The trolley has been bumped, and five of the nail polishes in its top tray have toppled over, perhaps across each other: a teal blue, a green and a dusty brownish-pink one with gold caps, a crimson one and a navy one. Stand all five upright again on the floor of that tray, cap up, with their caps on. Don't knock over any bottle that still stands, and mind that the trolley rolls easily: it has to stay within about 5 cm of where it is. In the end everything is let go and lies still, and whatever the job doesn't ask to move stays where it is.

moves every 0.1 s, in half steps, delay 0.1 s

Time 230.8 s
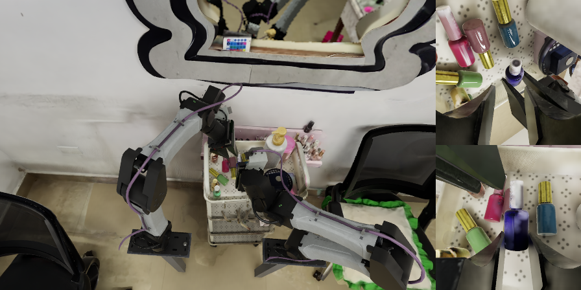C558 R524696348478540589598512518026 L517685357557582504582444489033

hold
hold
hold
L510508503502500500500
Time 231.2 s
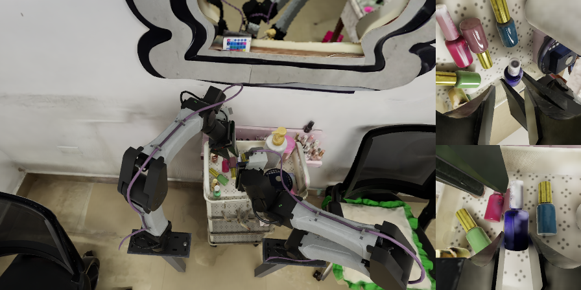C558 R524696348478540589598512518026 L518685357557582503582443489033

L520516503
L522518505504500500500
L520524507
L513524511
L511524511504496502500
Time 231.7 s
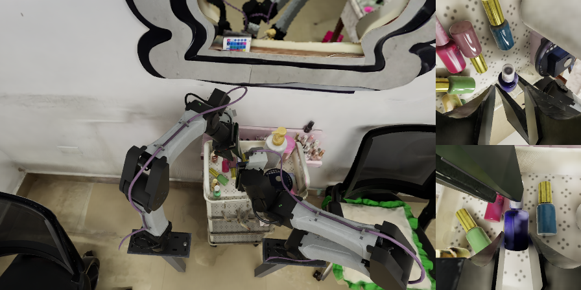C558 R524696348478540589598512518026 L521688356558581502581442488033

L509524511504496504500
L507520510506498504500
L505520512506498504500
L505522514506496504500
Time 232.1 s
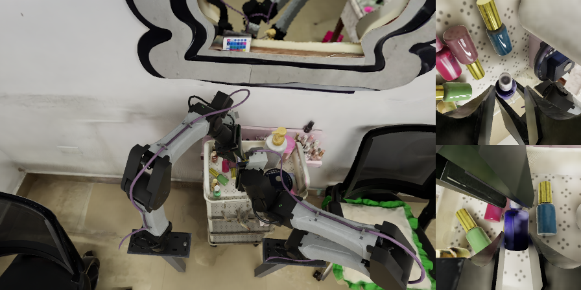C558 R524696348478540589598512518026 L524690356559581502580442488033

L503522514504496504500
L501518512504496506500
L497514512506496506500
L495512510506496506500
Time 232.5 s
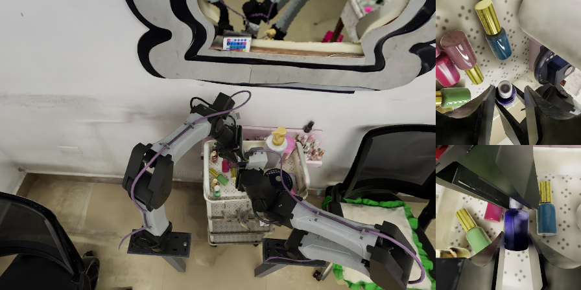C558 R524696348478540589598512518026 L525691356559581502581442489033

L495510510506496504500
L493508510506498504500
L495506510504498504500
L496502508
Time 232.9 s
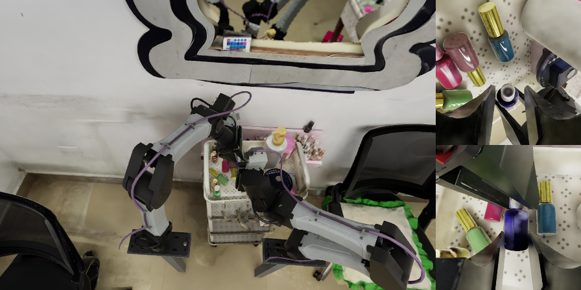C558 R524696348478540589598512518026 L524692357558582503581443489033

L498500506
hold
hold
hold
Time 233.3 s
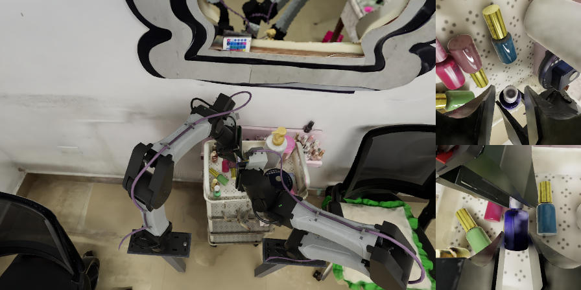C558 R524696348478540589598512519026 L524693357557582504582444489033

L500498502500500500473
L500498502500500500473
L500498502502500500485
L500498502500500500492
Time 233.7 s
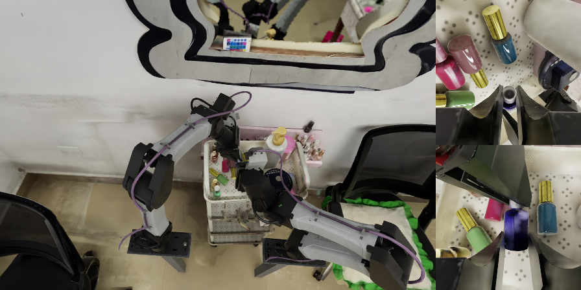C558 R523696348478541589597512519026 L524693358557582504582444489014

L500498500500500500492
L500498500500500500492
R500500500500502498525
R500500500500502498525
R502500500500502498519
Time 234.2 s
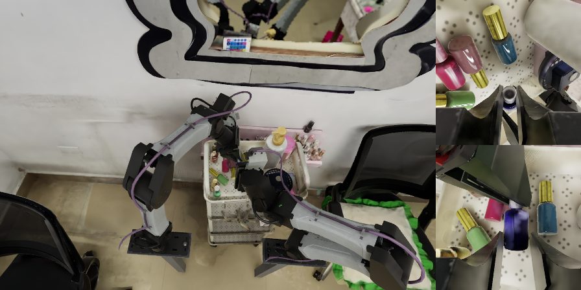C558 R523696348478541589597512519049 L524693358556582504582444489014

hold
L502496500
L500496500
R506488494 L500496500
R507480486500498502500
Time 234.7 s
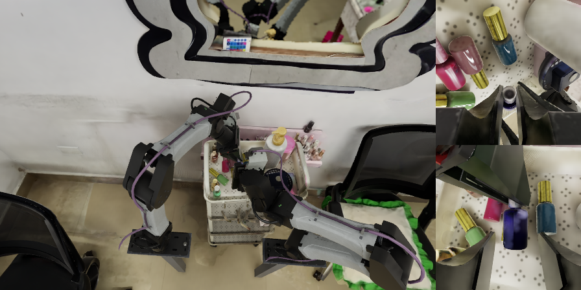C558 R524696348479541589598511518049 L524693358556582505582444489014

R513462485498492508500
R519440489497486516500
R522424493495478522500 L502498498504506496490
R526420498493470522500 L506500500510510495490
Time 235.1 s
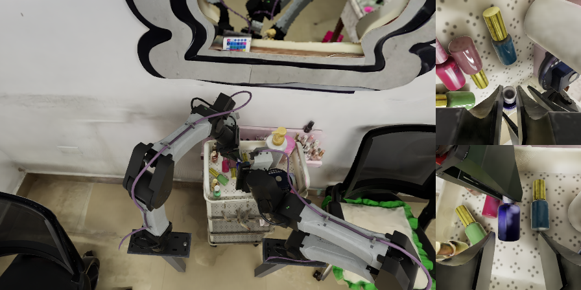C558 R528690347476540588597517519049 L524693358557582505582444489014

R503444480500476506500 L510500505519520489490
R476470463506484492500 L514500507527526484490
R455510455505494482500 L515502509533534480490
R470526472507512480500 L518500507537538476490
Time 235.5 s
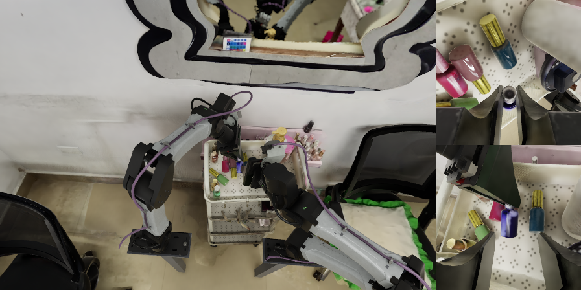C558 R526684343466538586594518529049 L525694359559580506579443477014

R494530498503524488500 L521490511542540472490
R507530510500524494500 L523482513544542471490
R511514513502518502500 L525474516546542469490
R510502509504512506500 L523468517548542469490
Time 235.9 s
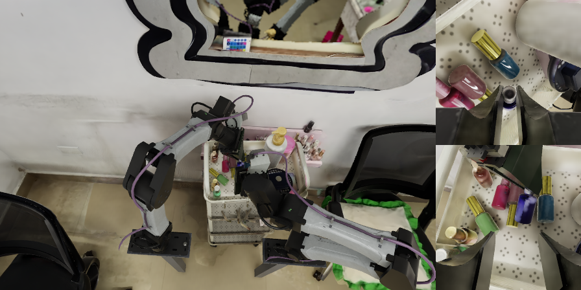C558 R525690342477542588597509522049 L528696361568573507567442454014

R506500506502508506500 L523466517548542469490
R502500504502506506500 L523462515548542469490
R500500504502504506500 L525460514548542469490
L527460512548542469490
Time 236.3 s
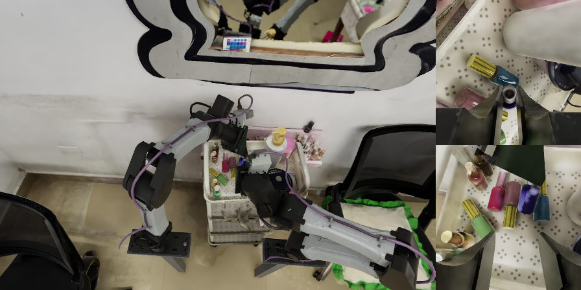C558 R525690342479541589598510519049 L531693364577564507551446433014

L527462510548544469490
L527464510546544469490
L528470508546544471490
L530478508546544471490
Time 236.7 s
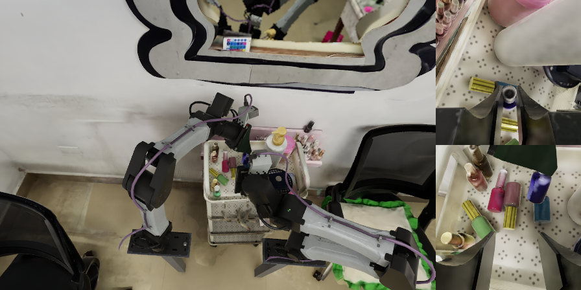C558 R525690342479541589598511518049 L534689366584554503531457415014

L532488508544544473490
L531496510544544475490
L530504508542542474490
L530502508542542474490
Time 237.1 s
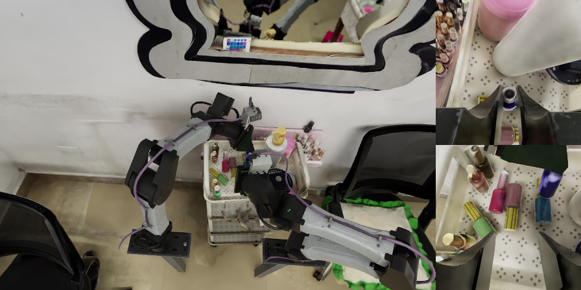C558 R525690342478540589598512518049 L537690367589546495511470405014

L528502508539540476490
L526504506537538478490
L524504505533536478490
L522504503531534480490
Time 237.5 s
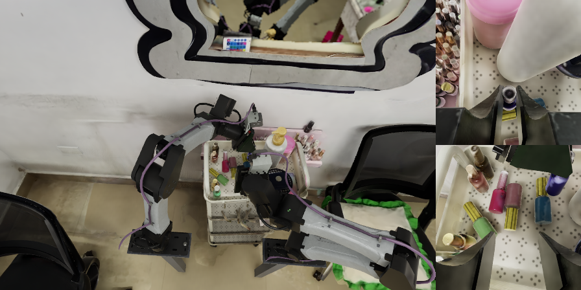C558 R525690342478540589598512518049 L540693368590542487493484402014

L520506501527530480490
L516508497523528483490
L512510495517522485490
L510510495513516487490
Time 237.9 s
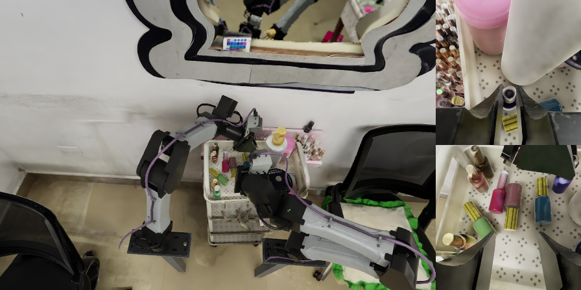C558 R525690342478540589598512518049 L542696369590539481482495402014

L506510492507512490490
L506510492505510490490
L504516492502508492490
L505518490502506492490
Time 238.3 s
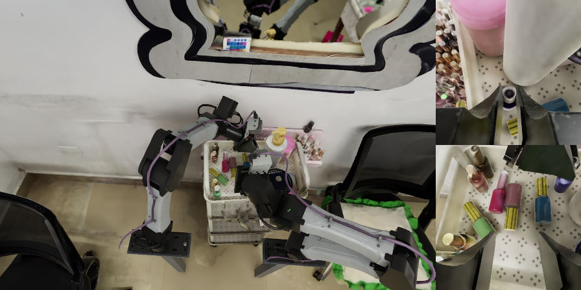C558 R525690342478540589598512518049 L542697369590538480479499402014

L505516490500506492490
L503514488498506494490
L503510488498506494490
L503510488498506494490
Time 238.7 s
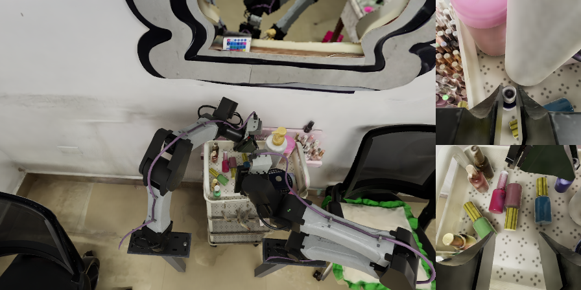C558 R525690342478540589598512518049 L542698369591538481479500402014

L501510488498506494490
L501510488498506494490
L501510488498506496490
L501510490
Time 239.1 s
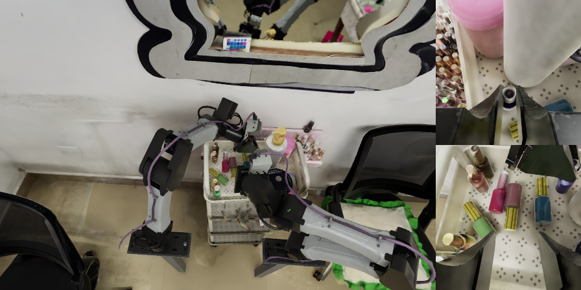C558 R525690342478540589598512518049 L543698369591535479477501403014

L498510494
L498510496
L496510498
L496510498
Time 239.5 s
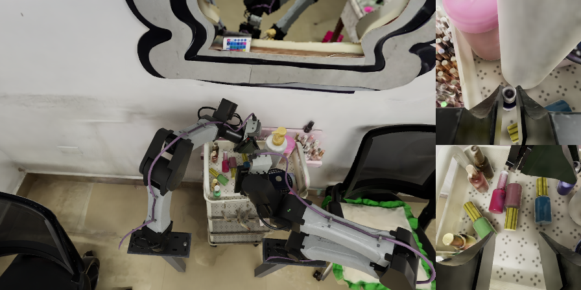C558 R525690342478540589598512518049 L543698368591534478476501403014

L496510500
L496508498
L498508498
L498508498
L496508500
L496508500
L498508500
L498506500
L498506502
L498506502
L498506500
L498506500498498502523
L498506500498498502523
L498504500498498502519
L502486502
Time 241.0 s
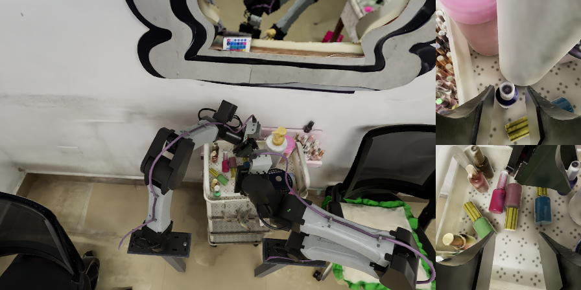C558 R525690342478540589598512518049 L542700368591535477476499403036

L502484504
L502486504
L492476506
L482468507504496498500
R502504504496500494491 L463460508504486498500
R504506506493500490491 L447452509506478498500
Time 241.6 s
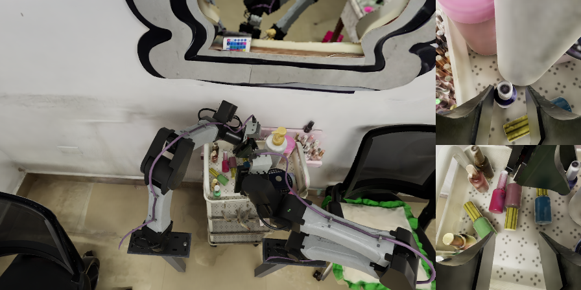C558 R525690342478540589598512518047 L541700368591536478477498403036

R505510514485502481494 L429444516506468498500
R505508520479500475500 L424434528508464496500
R497498518483498481500 L448434531512472495500
R497500516483496481500 L451434541512478495500
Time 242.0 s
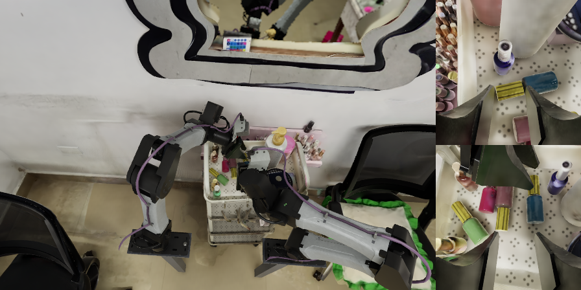C558 R527692345486549586599503514041 L528698369591540493496492400036

R499504512481494479500 L451438549510482499500
R499500520479496477500 L441438553508482500500
R497500514483496481500 L453436545510488499500
R501504514483496479500 L458438536510488499500
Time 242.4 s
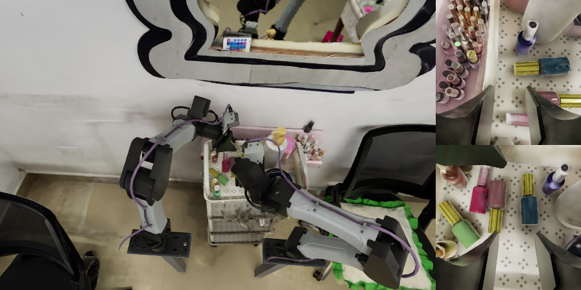C558 R527693348492556582599495513041 L519695376590543503508490401036

R503506514481494479500 L458442532512488501500
R503504518481496479500 L460442530512488501500
R501502516483496483500 L466440526514490499500
R499504512485496483500 L471440522516494497500
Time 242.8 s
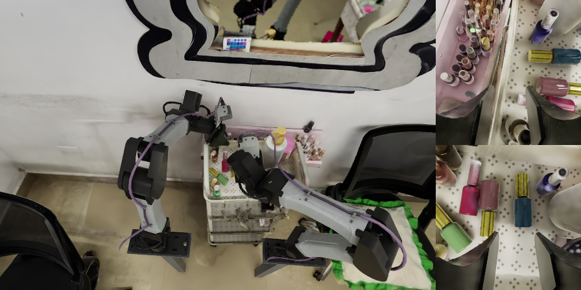C558 R528695351498563578598487514041 L513694380588546509516488402036

R501506514485496483500 L477440519516496497500
R501508514485496485500 L479440517516498495500
R501506512487496487500 L481440517516500495500
R499506510489496489500 L489444513518502495500
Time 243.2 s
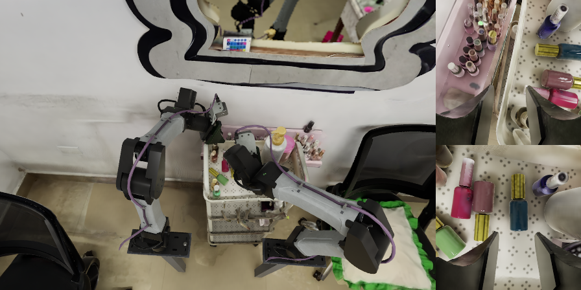C558 R529696353502567574597481514041 L509692382587547512520488403036

R497508510491496489500 L495446510518504495500
R499510512491496489500 L502448508518504495500
R499508510490496491500 L504448508518504495500
R497500510492496496500 L504448508518504493500
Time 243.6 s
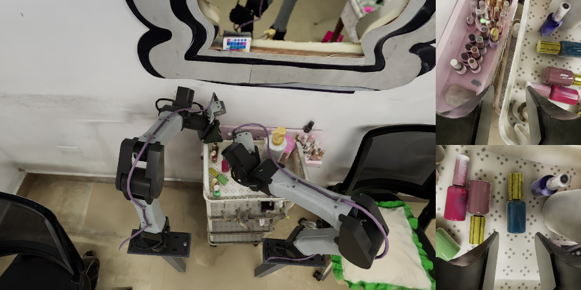C558 R530699354505569572596477515041 L508692382587548512521487403036

R494496508494496498500 L504448508518504493500
R494494506 L504452508518504493500
R494496504 L504464504512504495500
R494496504 L504480502506504496500
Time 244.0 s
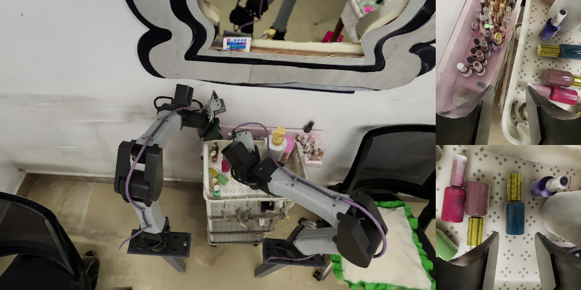C558 R530698354505570572596477516041 L508687383587546515520494402036

R496498504 L504494500
L502502496
L502504496
L502504496
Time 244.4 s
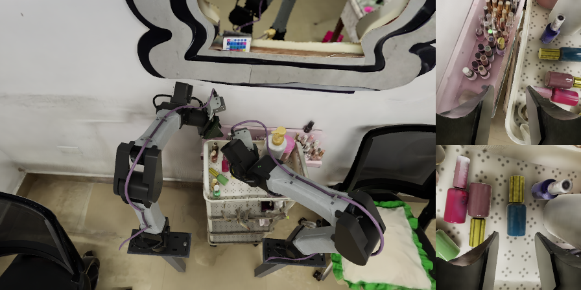C558 R530698354505571570596476518041 L508685383588545515519496402036

L500506498
L500506498
L500506500
L500506500
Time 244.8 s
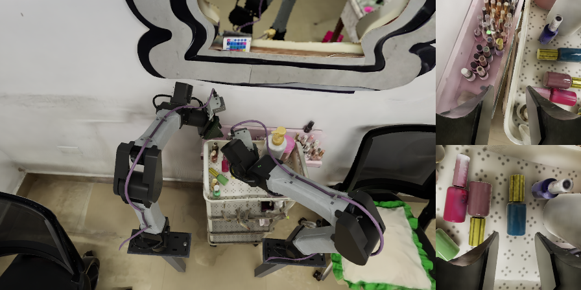C558 R530698354505571570596476518041 L508685383588545514518495402036

L500506500
L500506500
L500506500
L500504500
L500506500
L500506500
L500504500
L500504500
L500504500
L500504500
L500504500
L500504500
R500500502496502504500 L500504500
R502500504492502506500
R504512508485504509500
R506526506479502511500
R504540502479500509500
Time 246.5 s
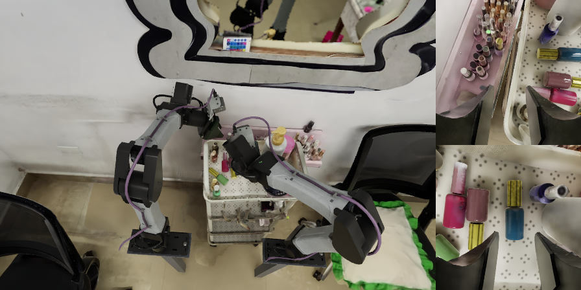C558 R531699357504574567597480515041 L508686383588545514518495402036

R500542500484498507500
R494538498490496505500
R494530498494496504500
R494528500498496504500
